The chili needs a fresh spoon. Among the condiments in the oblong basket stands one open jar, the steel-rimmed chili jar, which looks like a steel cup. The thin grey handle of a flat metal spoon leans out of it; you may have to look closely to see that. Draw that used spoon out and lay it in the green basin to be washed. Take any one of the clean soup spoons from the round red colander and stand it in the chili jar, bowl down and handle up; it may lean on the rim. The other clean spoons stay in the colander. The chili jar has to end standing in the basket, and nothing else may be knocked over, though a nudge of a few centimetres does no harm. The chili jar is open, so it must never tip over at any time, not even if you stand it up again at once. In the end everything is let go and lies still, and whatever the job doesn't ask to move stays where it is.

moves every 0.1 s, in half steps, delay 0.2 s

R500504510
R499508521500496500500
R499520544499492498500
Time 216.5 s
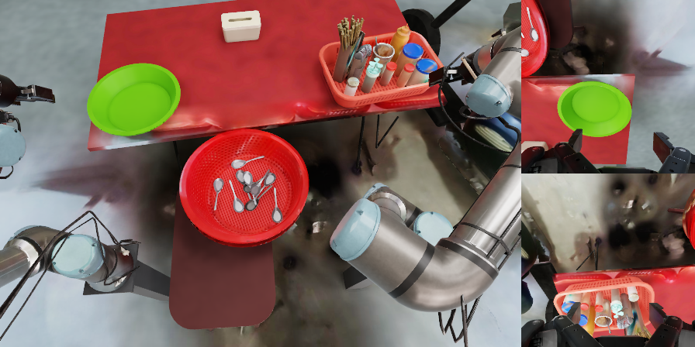C563 R628666408497589546400499495087 L348661392498586551400502493088

R498530565497488500500
R498544601497482500491
R496556631496478498491
R493568663496472498485
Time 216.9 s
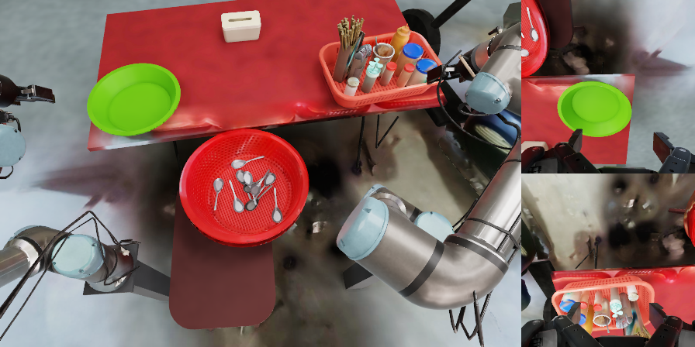C563 R628668412496589546400500492087 L348661392498586551400502493088

R493578686495468497485
R491586703495466497484
R490590711495464497487
R490594717495464497485
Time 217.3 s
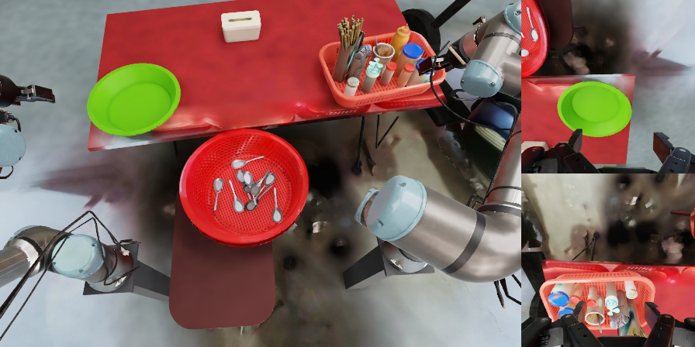C563 R628676430492590543402500482076 L348661392498586551400502493088

R490594717495464497487
R491596718495462497485
R491596718495462497488
R491596718495462497485
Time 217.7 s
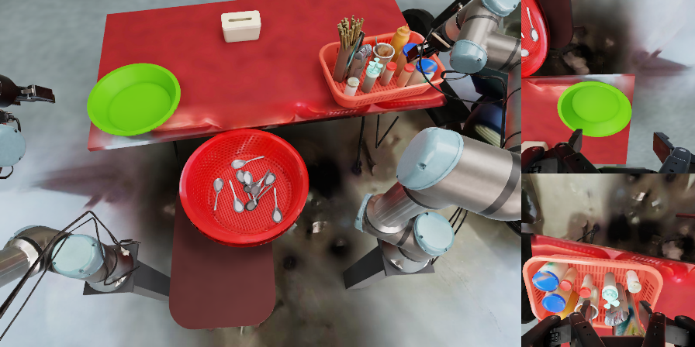C563 R627686456487591539406501467063 L348661392498586551400502493088

R491596718494462499488
R491596718494462499486
R491598718493462498488
R491594708495464497486
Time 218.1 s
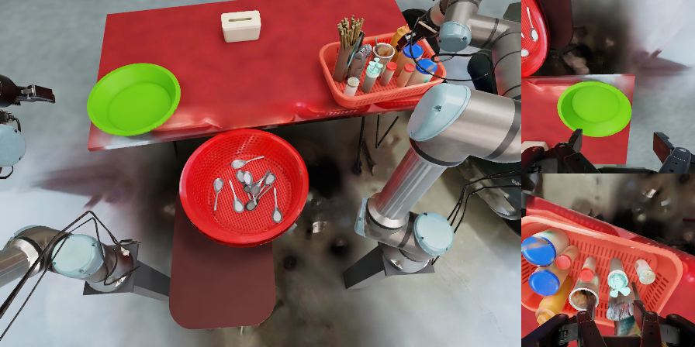C563 R626697482482592535412501453051 L348661392498586551400502493088

R491590698495466497489
R491578670496472498489
R493568646496476498492
R494554612497480500494
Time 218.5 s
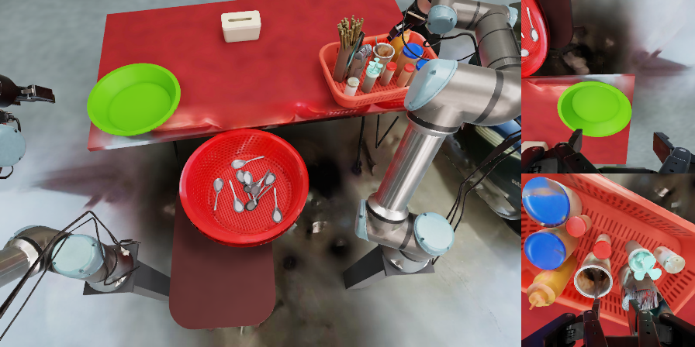C563 R626708507478593530420501440039 L348661392498586551400502493088

R496542585497486500500
R496528554497490500500
R498518532500494500500
R498510517
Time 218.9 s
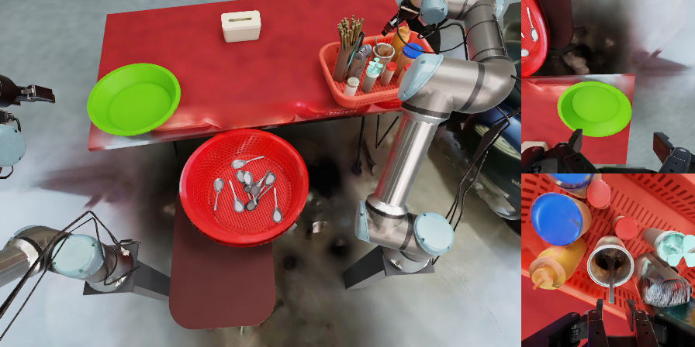C563 R625715522476593526426500433032 L348661392498586551400502493088

R497506510
R498504504
R498502504
hold
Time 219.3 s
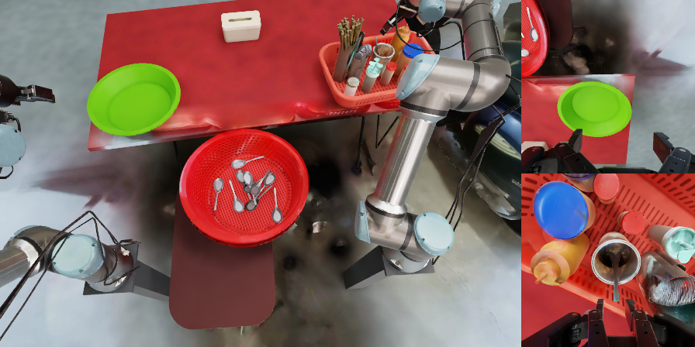C563 R625716525476594526427500432032 L348661392498586551400502493088

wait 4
R497506500
R496512501
R488532504
R481552505
R476562509
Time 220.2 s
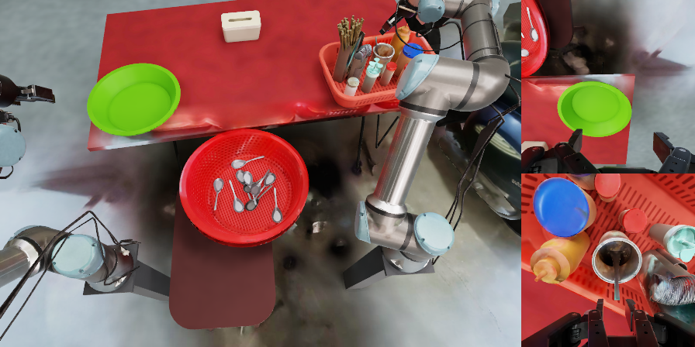C563 R624717526476593526427500432032 L348661392498586551400502493088

R475568510
R477566510
R481562512
R485554510
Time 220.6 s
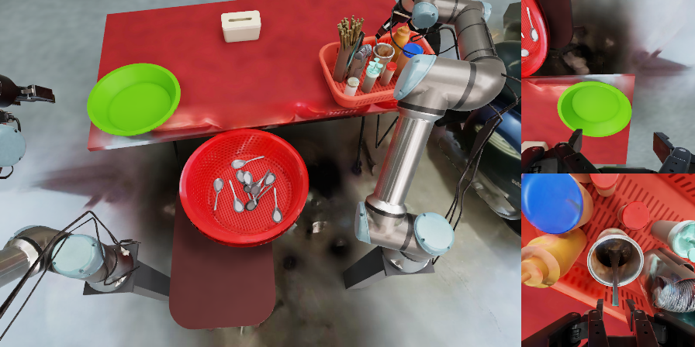C563 R622723527476593526427500432032 L348661392498586551400502493088

R489546509
R492532506
R495520504
R498512501497500500468
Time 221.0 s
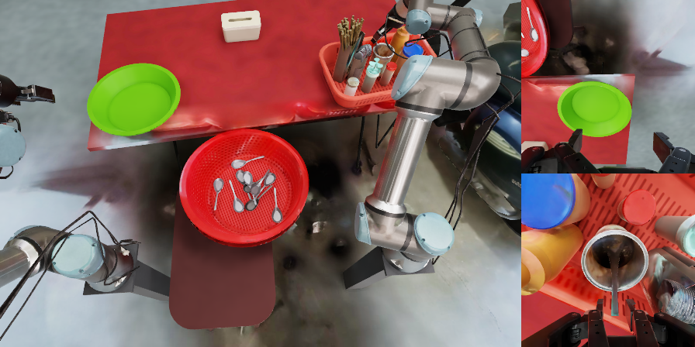C563 R620730528476593526427500432032 L348661392498586551400502493088

R500508500497500500468
R500504500497500500468
hold
R500500500500500500479
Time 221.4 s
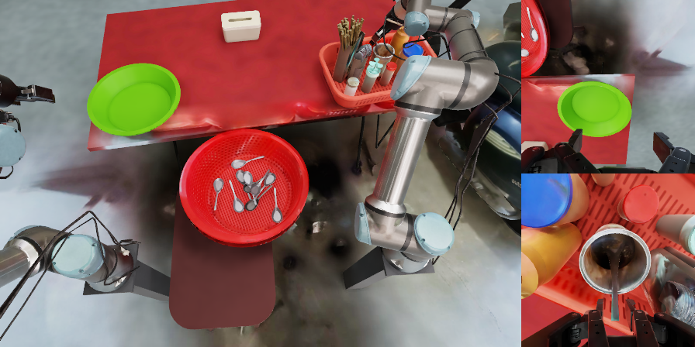C563 R619732528476594526427500432026 L348661392498586551400502493088

R500500500500500500487
R500500500500500500487
R500500500500500500487
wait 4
R500490500
R500482500
R500456500
R500432500
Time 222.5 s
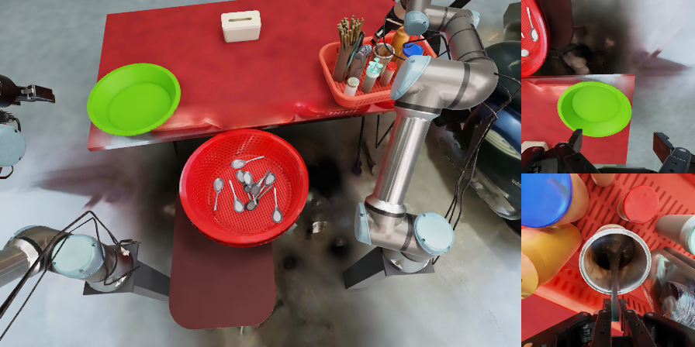C563 R619732528476594525427499432012 L348661392498586551400502493088

R500400500
R500376500
R500370500
R499372498
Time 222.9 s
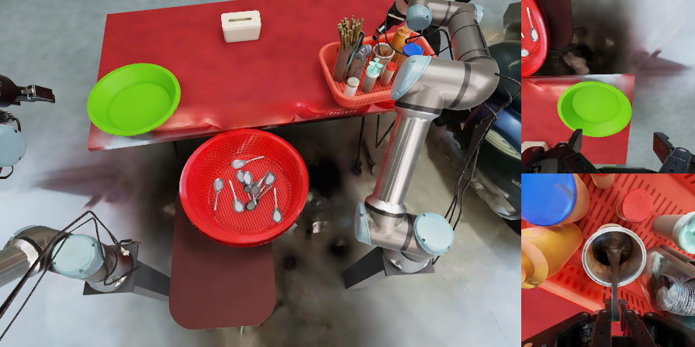C563 R619725528476594525427499432012 L348661392498586551400502493088

R499394498
R499416498
R499442498
R500462500
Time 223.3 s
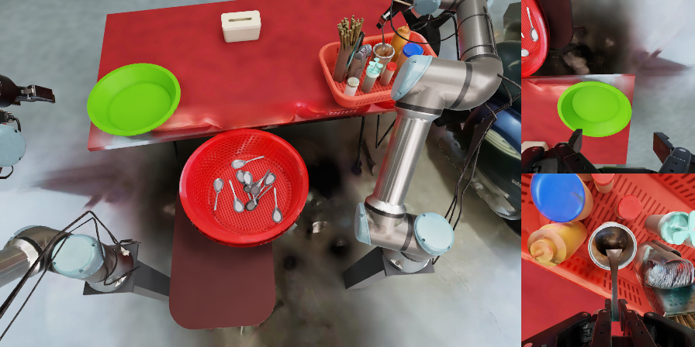C563 R619712528476594525427499432012 L348661392498586551400502493088

R500476500
R500486500
R500490500
R502492499
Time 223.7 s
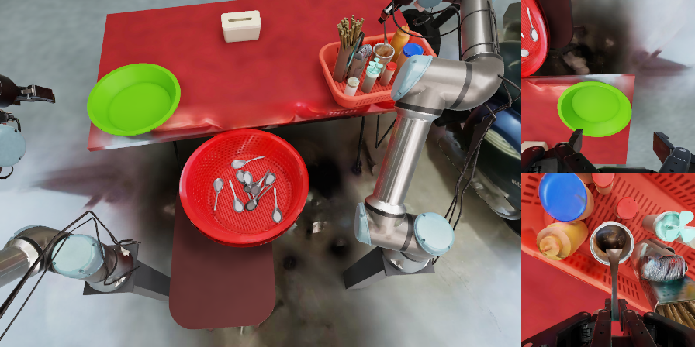C563 R619707528476594525427499432012 L348661392498586551400502493088

R502494499
R502494499
hold
hold
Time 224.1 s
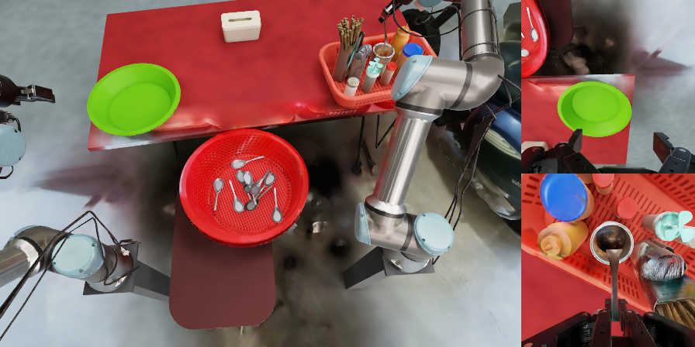C563 R619706528476594525427499432012 L348661392498586551400502493088

hold
hold
hold
hold
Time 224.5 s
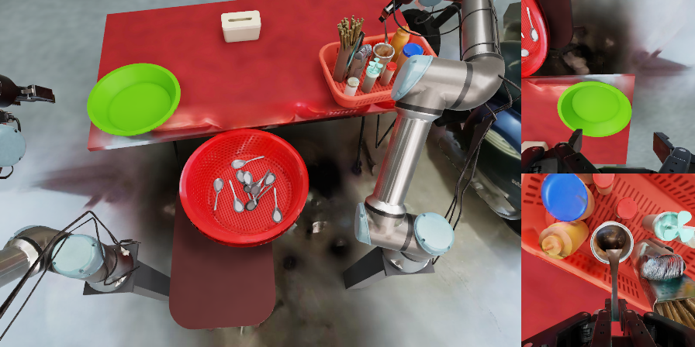C563 R619705528476594525427500432012 L348661392498586551400502493088

R501500492
R504498482
R511488456500502503490
R518480432
R530466395499506506490
R539456365498508507490
R547446330497510510490
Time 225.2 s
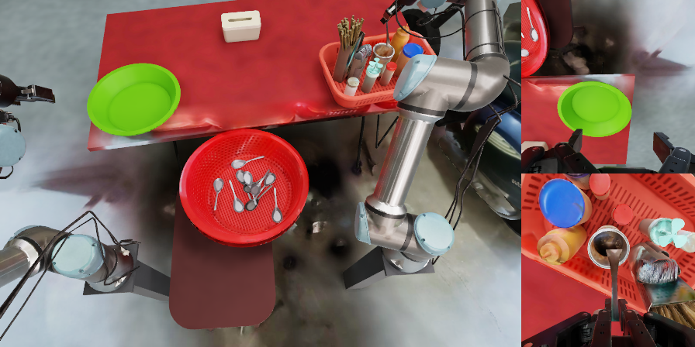C563 R621704524475594525427499432012 L348661392498586551400502493088

R554440307497510510490
R549438294496512511490
R541438287496512511490
R510446299494514512490
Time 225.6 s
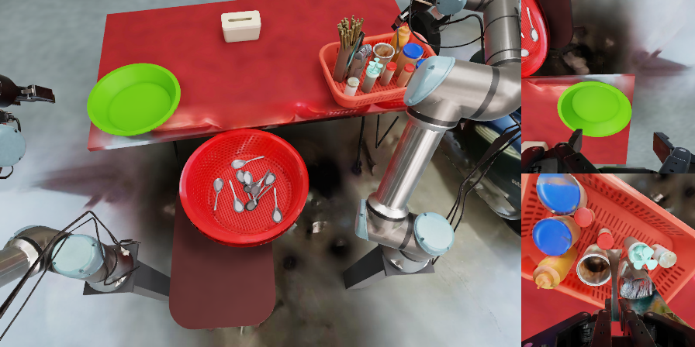C563 R626698505473593525424496435012 L348661392498586551400502493088

R482454313494514512490
R435468343494516515490
R398480367494518515490
R351496401492518516490
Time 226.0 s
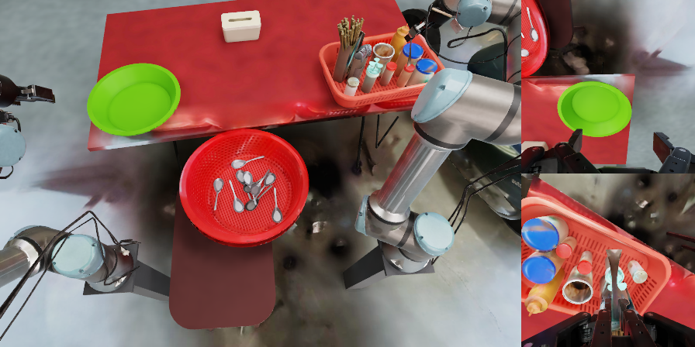C563 R629691481470592525421491439012 L348661392498586551400502493088

R316508428492518516490
R291518451492518516490
R274524464494518518490
R265526473494518518490
